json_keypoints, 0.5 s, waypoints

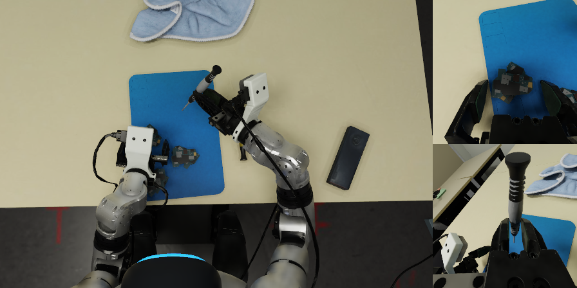R 379 -39 167, 68 67 -28, 51 -72 -47, 14. L 314 75 21, 75 -10 -66, -14 -99 0, 72. Camera 154 -1 855, 18 -9 -98, -2 -100 9
{"right": {"points": [297.2, -119.8, 200.8, 370.8, -27.1, 175.1, 388.0, -51.3, 159.0]}, "left": {"points": [224.6, 87.8, 99.6, 307.7, 29.7, 20.5, 320.5, 121.3, 20.7]}}

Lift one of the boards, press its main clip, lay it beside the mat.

{"right": {"points": [298.1, -121.6, 200.4, 374.5, -33.0, 171.7, 384.8, -47.2, 162.2]}, "left": {"points": [225.4, 88.7, 91.9, 310.0, 36.9, 13.3, 321.3, 116.3, 14.1]}}
